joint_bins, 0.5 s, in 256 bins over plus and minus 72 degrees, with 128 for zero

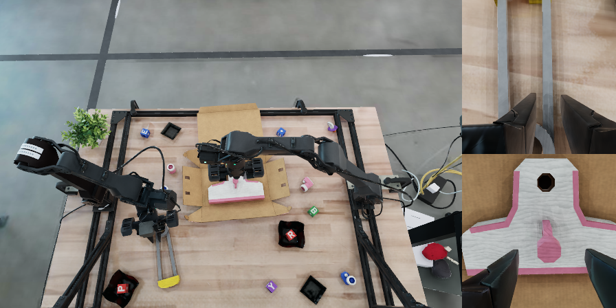R joints -7 136 124 -79 0 78, 54 -8 94, 0 -1 -100, 8 -100 1, 51. L joints -12 80 27 -22 34 63, -139 263 37, -59 -10 -80, -18 98 0, 20. Camera -305 10 1041, 43 0 -90, -1 -100 0

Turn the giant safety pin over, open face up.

128 128 119 137 128 128 34 122 137 126 143 126 121 0
